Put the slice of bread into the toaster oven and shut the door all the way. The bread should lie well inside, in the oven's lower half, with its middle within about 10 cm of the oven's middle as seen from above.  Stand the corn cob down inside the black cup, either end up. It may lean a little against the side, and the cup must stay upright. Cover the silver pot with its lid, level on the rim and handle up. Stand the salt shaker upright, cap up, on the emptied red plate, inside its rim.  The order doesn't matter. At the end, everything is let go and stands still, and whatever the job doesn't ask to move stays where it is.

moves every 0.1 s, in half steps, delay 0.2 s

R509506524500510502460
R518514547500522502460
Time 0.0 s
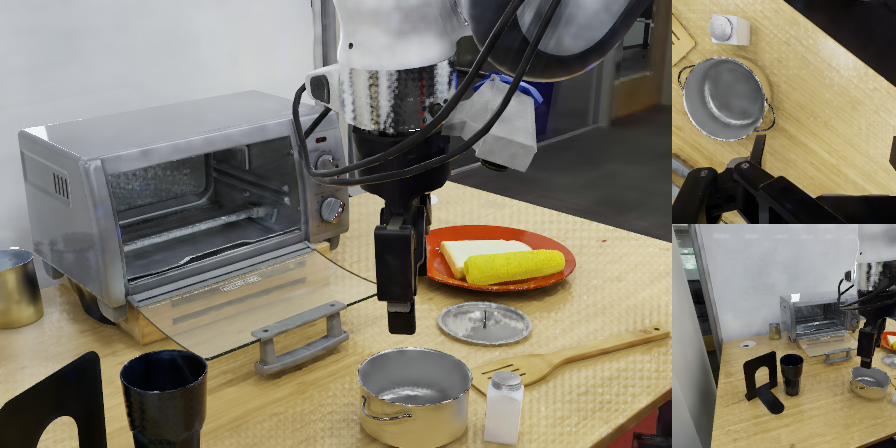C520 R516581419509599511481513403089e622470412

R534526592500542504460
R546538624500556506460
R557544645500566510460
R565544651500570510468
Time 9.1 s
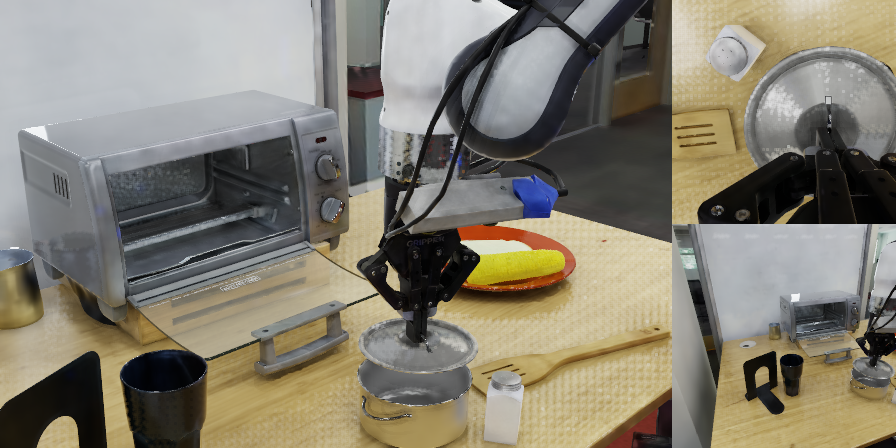C520 R521604452500600500406500465003e613470420

R488546509
R488542509
R488530509
R488522509
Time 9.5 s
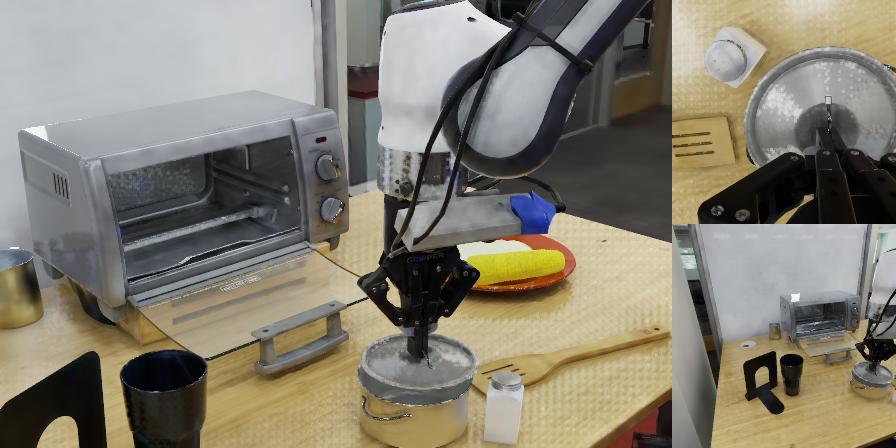C520 R521608452501600499406501465003e609471422

R488514509
R488510509
R488510509
R488510509
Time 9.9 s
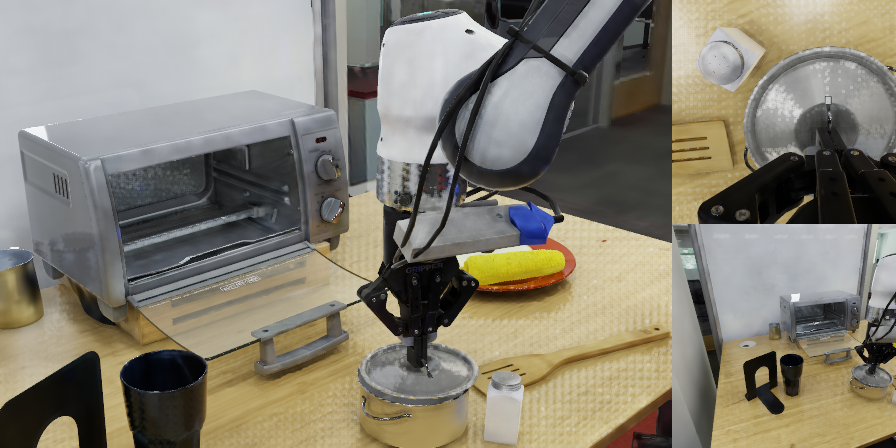C520 R521611452501600498406501465003e607471423

R492510508
R496508504
R498504502
hold
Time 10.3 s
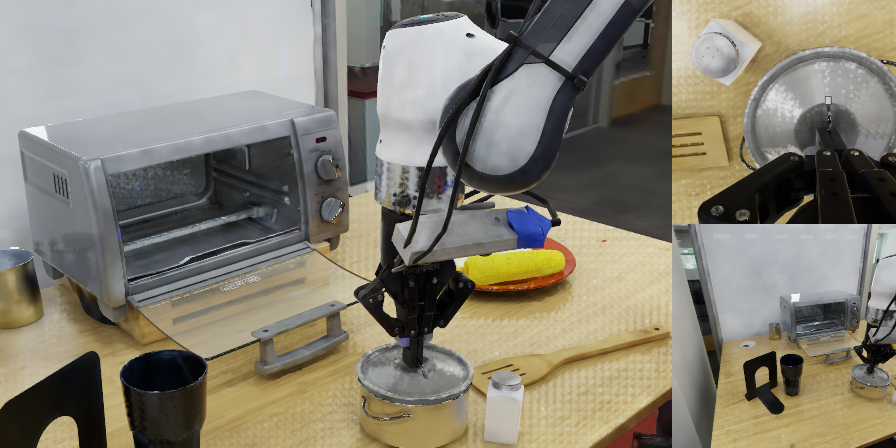C520 R520612453500600500407500464003e606471423

hold
hold
hold
hold
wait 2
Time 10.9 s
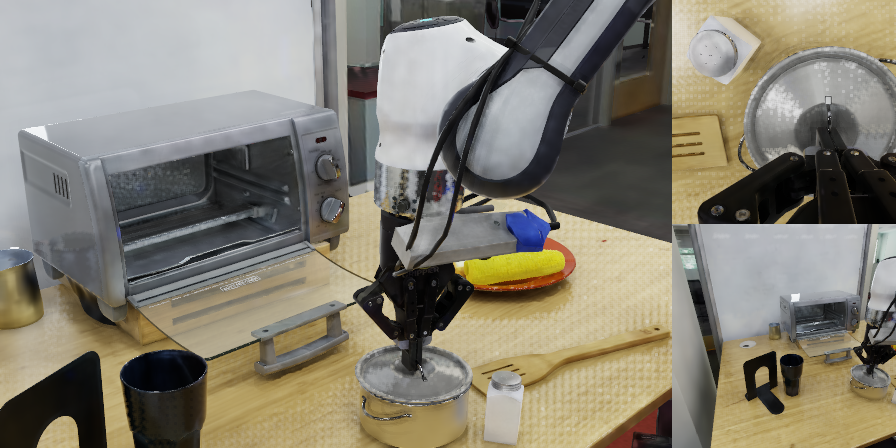C520 R520613453500600500407500464003e605472424

hold
hold
hold
hold
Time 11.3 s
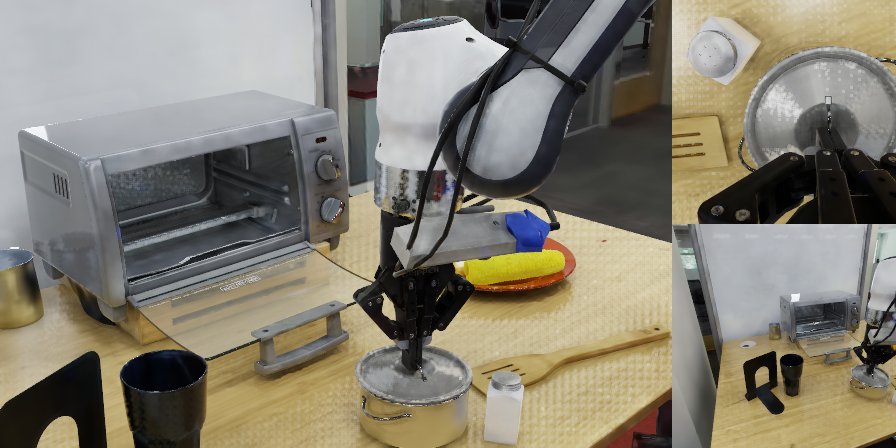C520 R520613453500600500406500465003e605472424

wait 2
R500498500500500500521
R500498500500500498521
R500498500500500498520
R502500498500500498510
hold
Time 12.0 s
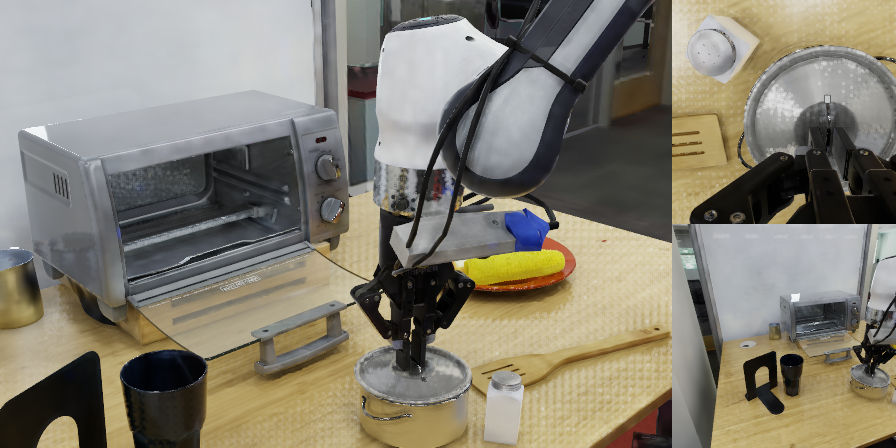C520 R519612454499600500406500465018e605472424

R502502498
R502500496
R502500496
R502500498
hold
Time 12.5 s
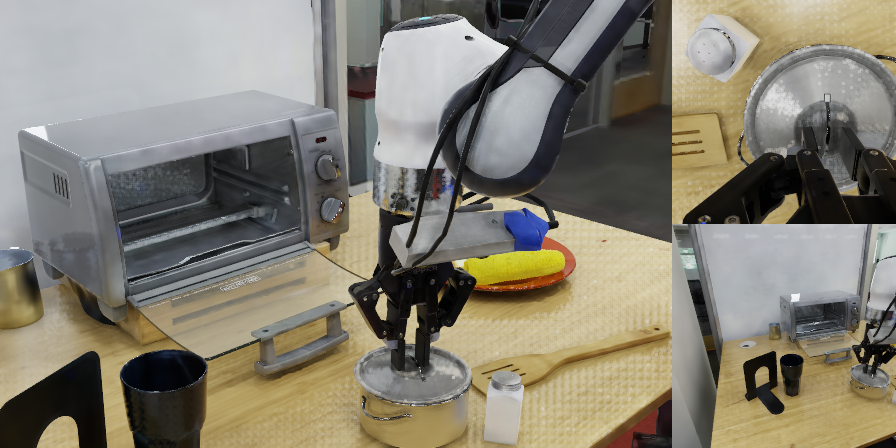C520 R520612454500600500406500465024e605472424

hold
hold
R500472498
R500444500
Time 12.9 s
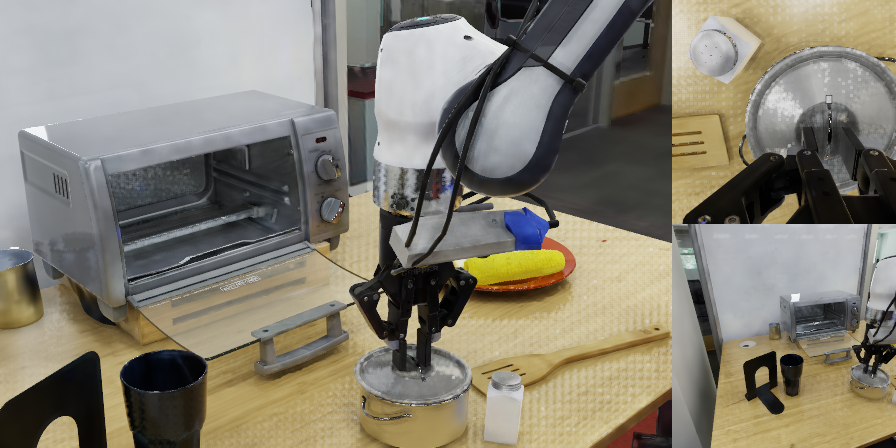C520 R520612454500600500406500465024e606472423

R517412527500488502536
R536388554500476502536
R564414595498458504534
R586446626498446504524
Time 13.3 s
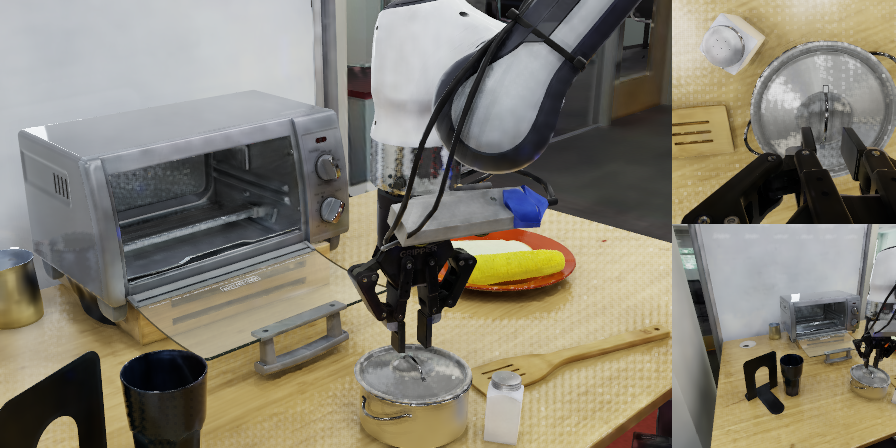C520 R520605455502600501407502463031e610471422

R600480645498438504515
R605504647498434502506
R606514645498430500500
R602514641498428500500
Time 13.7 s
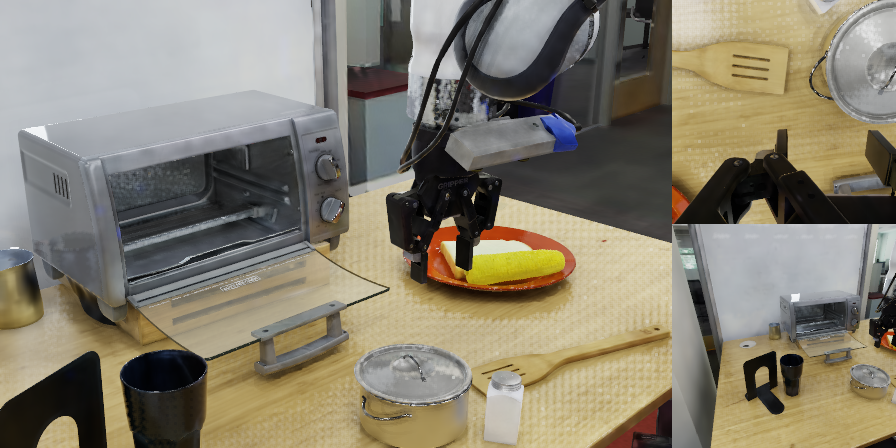C520 R531595474500600501419501442060e620470420

R598512643500428500500
R591512646500428500500
R589512652500430500500
R587512658500430500500
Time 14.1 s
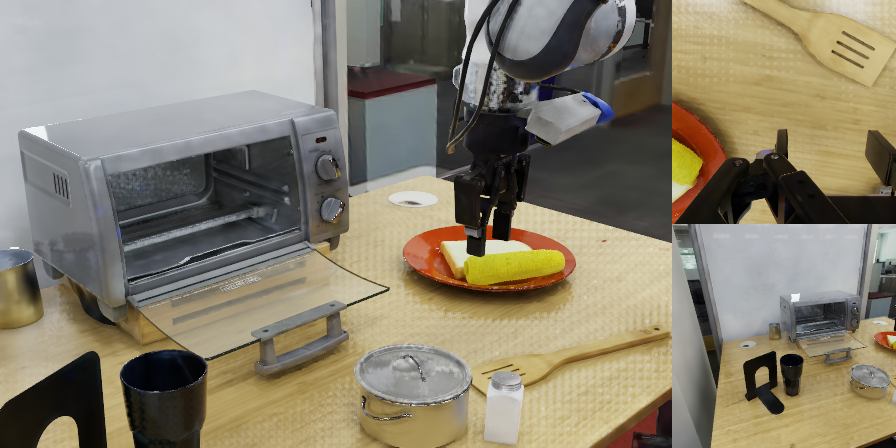C520 R548595495500600500443500418060e622470424

R587514660500430500500
R587516662500430500500
R583516658498430500500
R579518656498432500500
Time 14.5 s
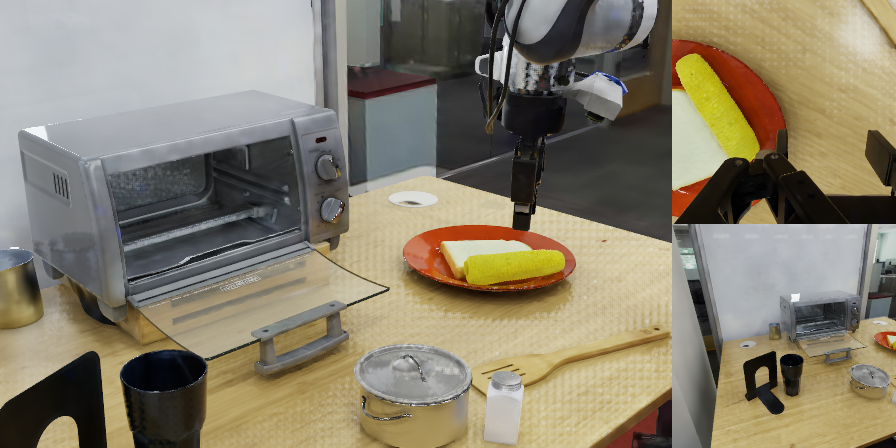C520 R561595514500600501469501405060e620470429

R562518633498444500500
R547518610498454500500
R523518571498470502500
R506516542498482502500
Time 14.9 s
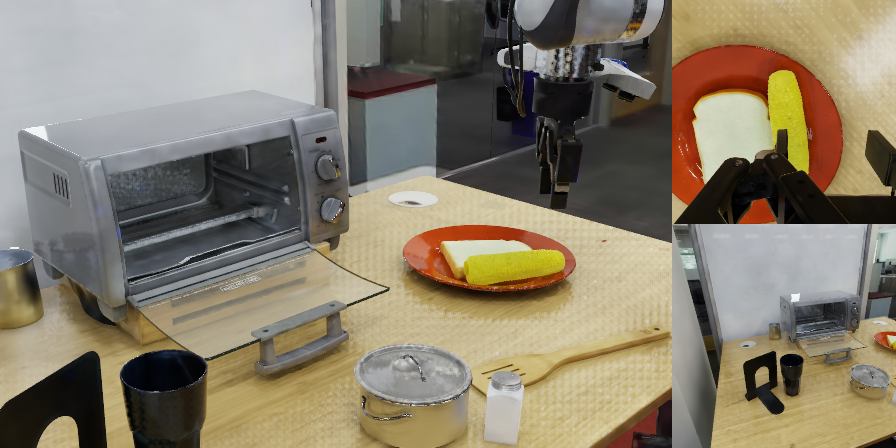C520 R576596537501600501503501400060e614473439

R497512524500488502500
R495510516500492504500
R495508512500494504500
R495508512500494504500
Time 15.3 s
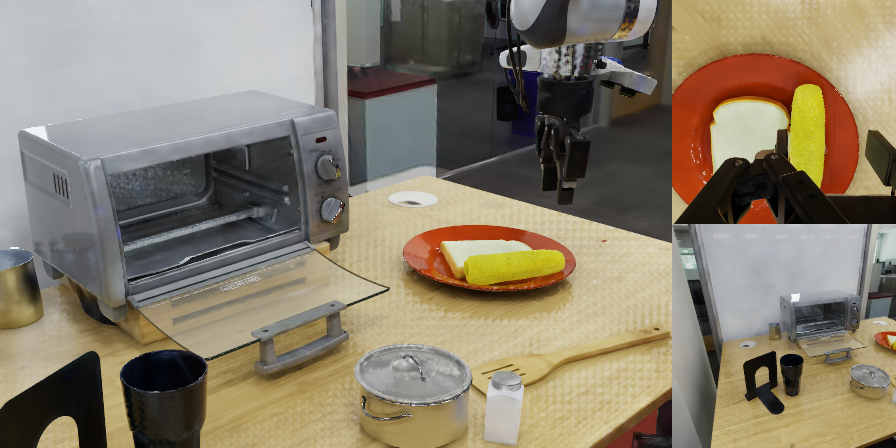C520 R578596543502600500512500401060e610475443

R498510510
R502508510
R502506508
R502502506
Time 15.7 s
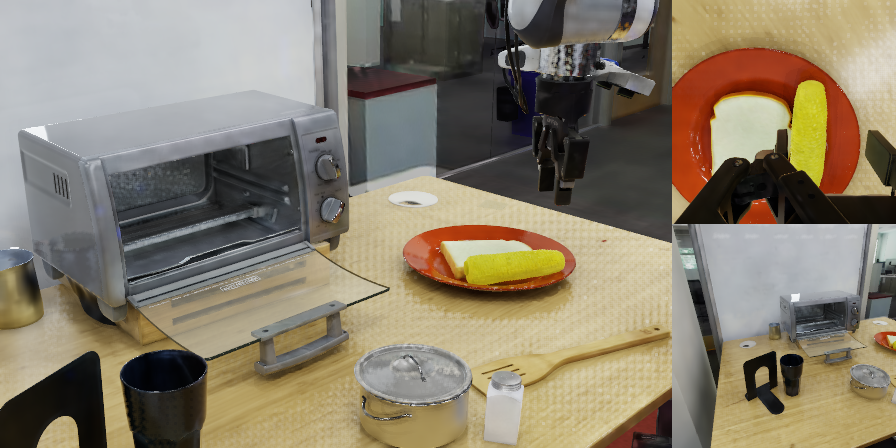C520 R577597543501600500514499401060e609475444

R500500504
hold
hold
hold
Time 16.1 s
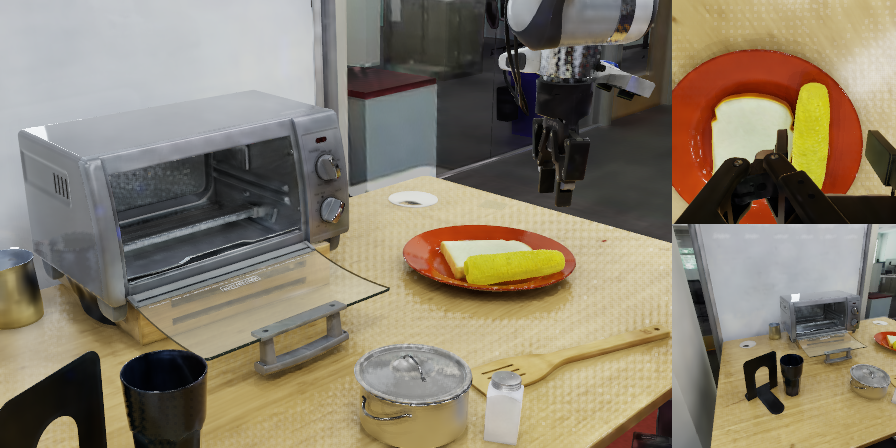C520 R577598544501600499515499401060e609475445

R498530502
R498562502
R498600502
R500626500
R500618498
R500602496
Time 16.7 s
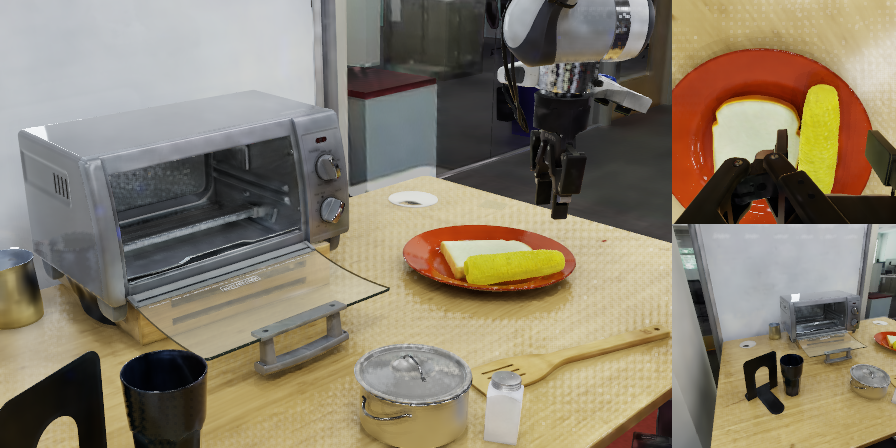C520 R577605545499600500514501401060e606477448

R498572496
R496550496
R496526496
R496512496
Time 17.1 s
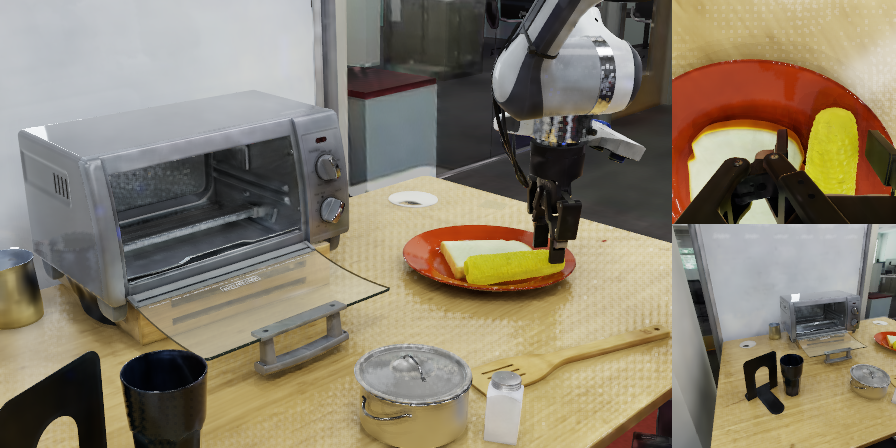C520 R577620545501600500514500401060e599482455

R496502496500500502460
R494500496500500502460
R494500496500500502460
R494500496500500502460
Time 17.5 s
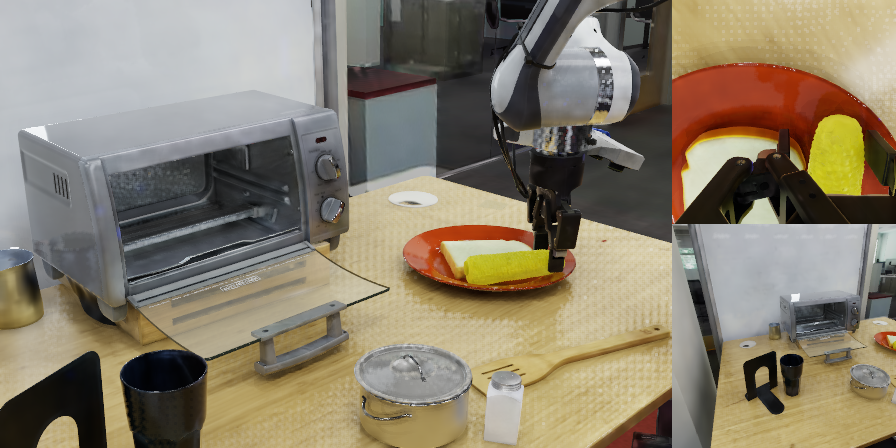C520 R578623545501600500514500401053e598484456

R496500496500500502463
R496500494500500502468
R498500494500500500468
R498498494500500500468
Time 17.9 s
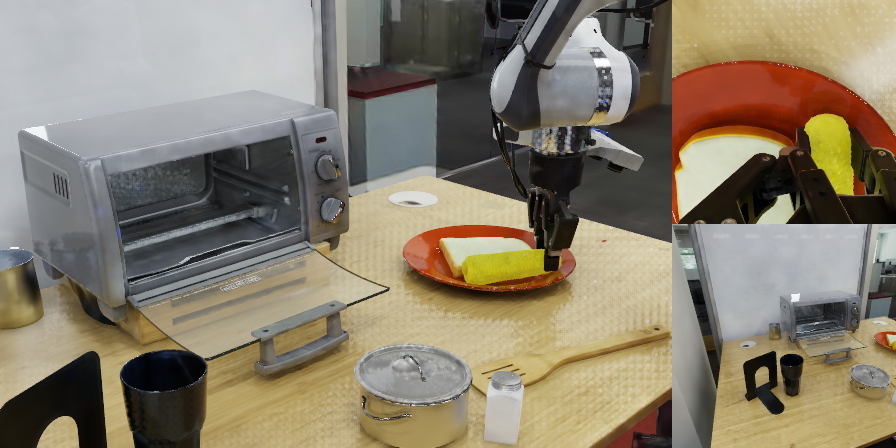C520 R577623546500600500514500401033e598484456

R500498494
R500498494
R500498494
R502498494
R502468494
R502438494
R495384488502498498490
R489342479504496496490
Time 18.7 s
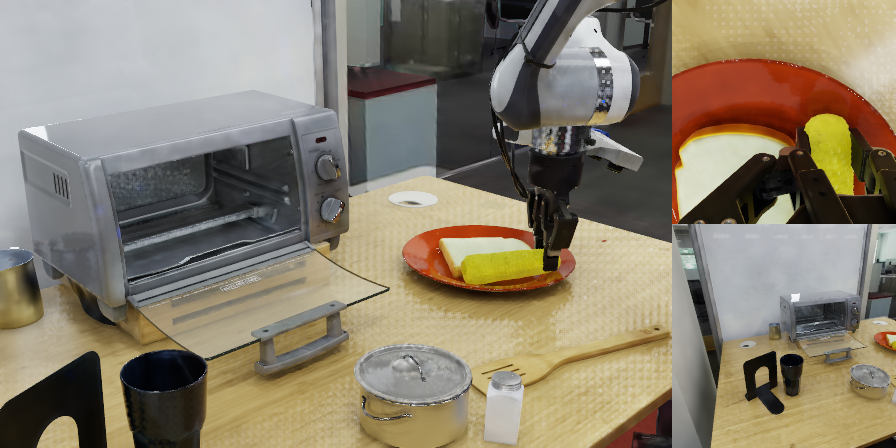C520 R577622545500600501514501401033e599483455

R468326453512488491490
R451326426519482487490
R427358393529474483490
R414390372535470480490
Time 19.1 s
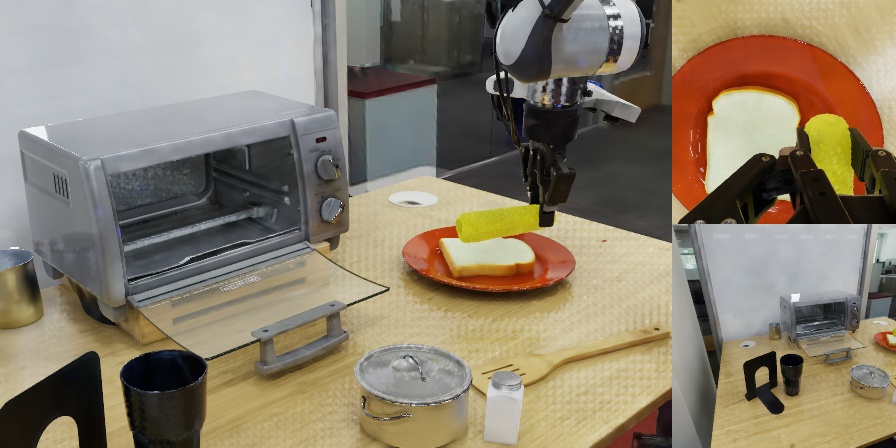C520 R574606545501600504519504402033e605477447

R404416360539466478490
R402430361543464478490
R402434367545464478490
R404436375547464476490
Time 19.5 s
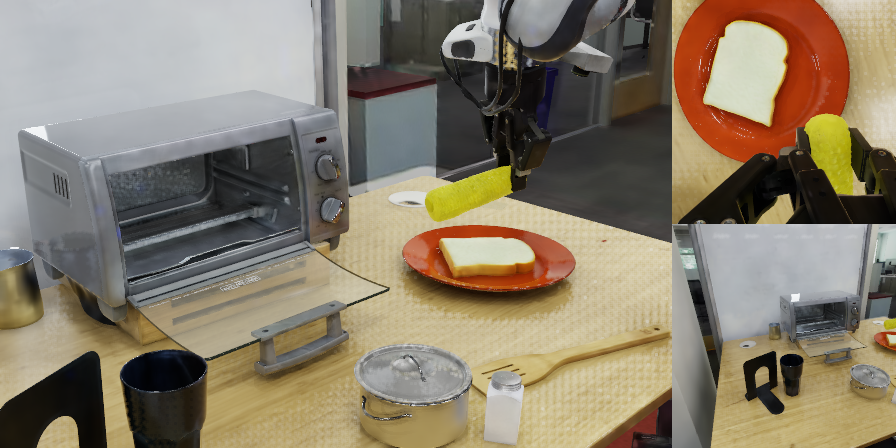C520 R559586530508597522537518409033e618471430

R405436382547464476490
R403436385549464476490
R399438389551464476490
R395440391551464476490
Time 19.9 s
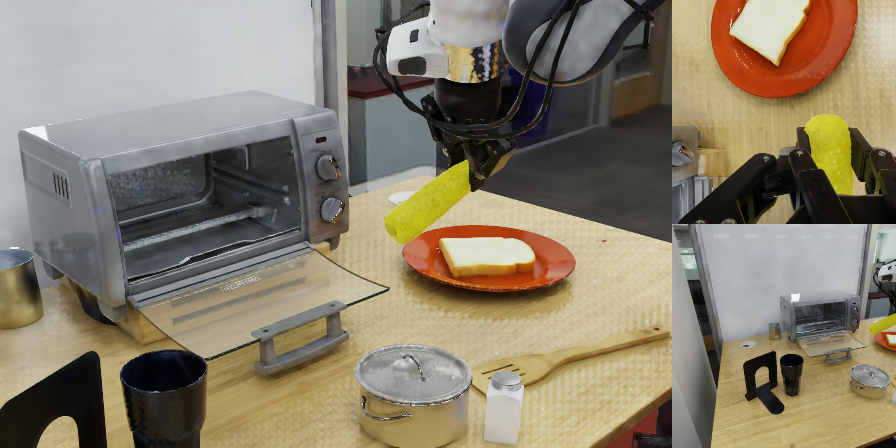C520 R538577505510587548563532429033e624469418

R389442393551462478490
R381442396553462478490
R368446398553462480490
R359454395553462480490
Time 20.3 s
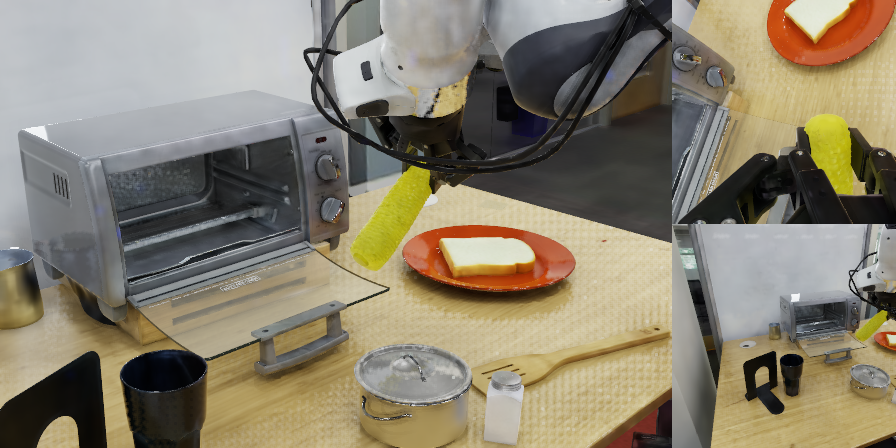C520 R525571487506574567580537452033e624470414

R353462391551462480490
R347468389549462480490
R343472387549462482490
R341476385549462482490
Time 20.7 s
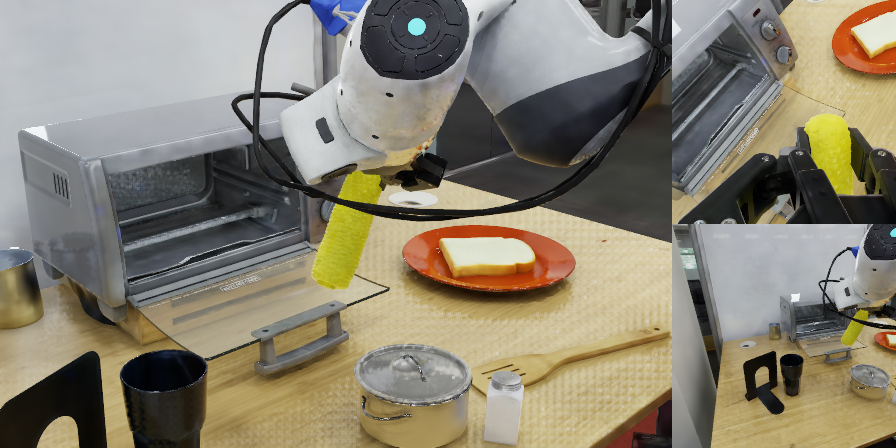C520 R506563465493550586594533488033e614470413

R339482381549462482490
R339486379549462480490
R341490379549462478490
R343492379549462478490
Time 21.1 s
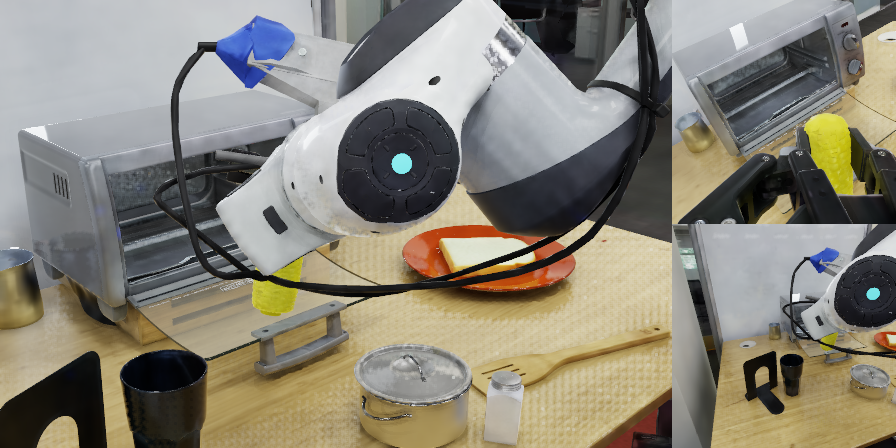C520 R487560446475529592596522519033e599474413

R366496402541470484490
R389498423533478487490
R426498459520490493490
R451494484512498499490
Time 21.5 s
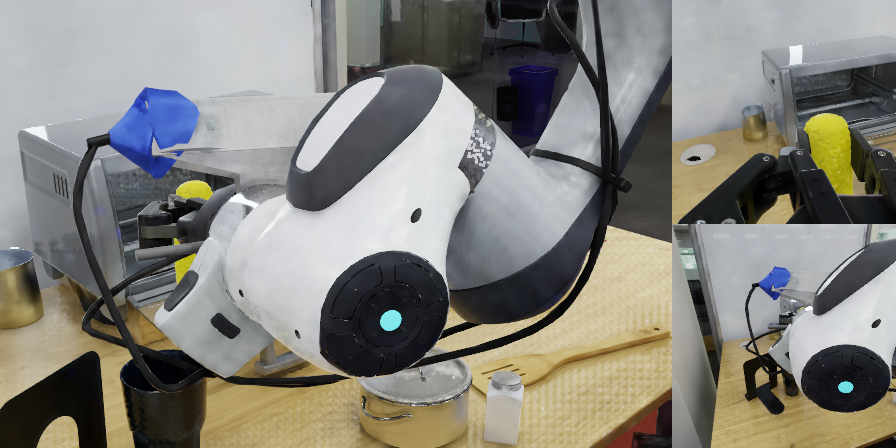C520 R469559429458513590591506542033e584479412

R468490499508502502490
R476486503506504504490
R478488503506504504490
R480490503506504504490
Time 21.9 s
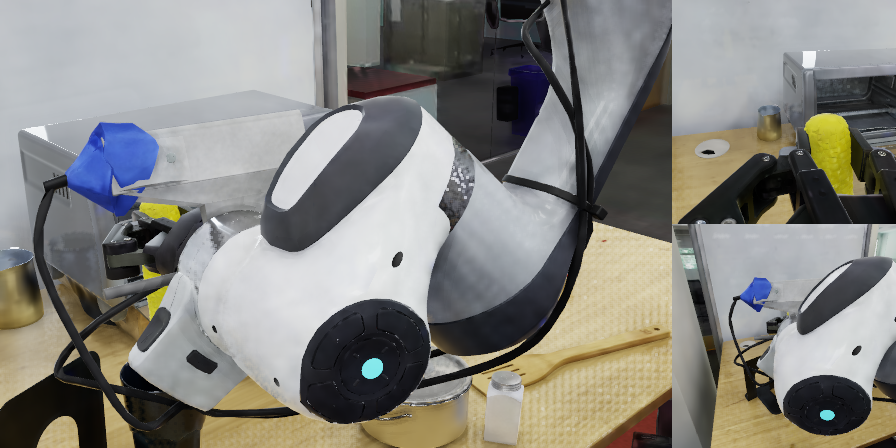C520 R463560423453509588588499547033e579483411

R482496503504502504490
R486500503
R492502502
hold
